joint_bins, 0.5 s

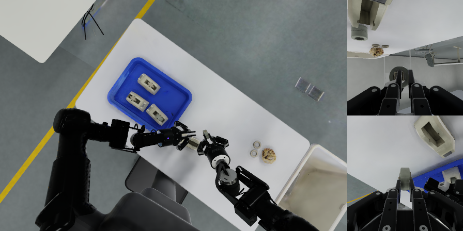R joints 85 -8 -38 93 113 -3 25, 335 -15 168, 32 38 -87, -79 61 -3, 18. L joints -36 25 8 -84 130 21 18, 311 46 141, 58 -68 -45, 77 63 4, 12. Camera 306 148 1003, 3 2 -100, 56 -83 0

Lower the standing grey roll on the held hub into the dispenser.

127 131 119 128 104 128 119 0 104 148 137 107 119 94 110 33
